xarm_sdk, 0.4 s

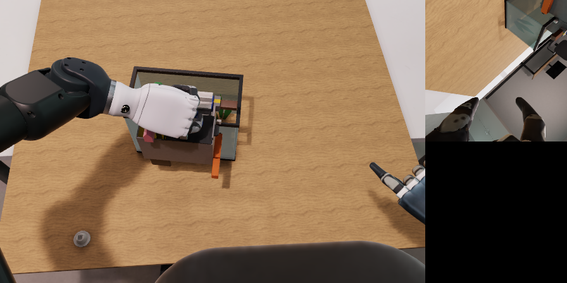R 348 -262 274, 80 25 -54, 20 74 64, 45, tips 11 88 175, 12 148 182, -3 97 122, -22 100 124, -41 101 123. L 490 49 258, 58 -48 -66, -65 -76 -2, 15, tips -10 100 174, -10 137 185, 4 98 123, 23 100 124, 41 103 123. Camera 109 34 886, 45 -2 -89, -5 -100 0
right.set_servo_cartesian([348.5, -262.1, 273.7, 130.4, 32.8, 132.3])
right.set_gripper_position(394)
right.move_thumb(11.3, 88.1, 175.2)
right.move_index(11.7, 147.7, 182.4)
right.move_middle(-3.1, 97.0, 122.2)
right.move_ring(-22.5, 99.6, 124.1)
right.move_little(-41.1, 101.2, 123.5)
left.set_servo_cartesian([489.9, 48.7, 258.1, -178.5, -48.5, -41.5])
left.set_gripper_position(135)
left.move_thumb(-9.6, 99.9, 173.6)
left.move_index(-10.2, 136.6, 185.0)
left.move_middle(3.7, 98.0, 122.8)
left.move_ring(23.0, 100.4, 123.9)
left.move_little(41.5, 102.7, 123.2)

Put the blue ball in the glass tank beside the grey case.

right.set_servo_cartesian([348.6, -262.1, 273.9, 130.3, 32.8, 132.3])
right.set_gripper_position(427)
right.move_thumb(11.3, 88.4, 175.1)
right.move_index(11.7, 146.9, 182.4)
right.move_little(-41.1, 101.2, 123.4)
left.set_servo_cartesian([486.3, 46.1, 249.3, -178.5, -49.1, -41.5])
left.set_gripper_position(0)
left.move_thumb(-9.6, 99.7, 173.7)
left.move_little(41.4, 102.8, 123.0)
